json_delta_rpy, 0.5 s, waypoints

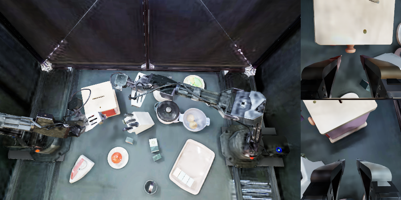R 203 69 134, 12 44 -89, 98 -18 5, 21. L 94 215 89, 46 -31 -83, 28 -84 47, 36. Camera -140 -26 922, 38 1 -93, 3 -100 0

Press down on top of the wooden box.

{"right": {"position": {"x": 19.8, "y": 71.0, "z": 18.0}, "rotation": {"roll": 10.5, "pitch": -1.3, "yaw": -4.3}, "grip": 0.20}, "left": {"position": {"x": 0.0, "y": -0.2, "z": 0.0}, "grip": 0.62}}
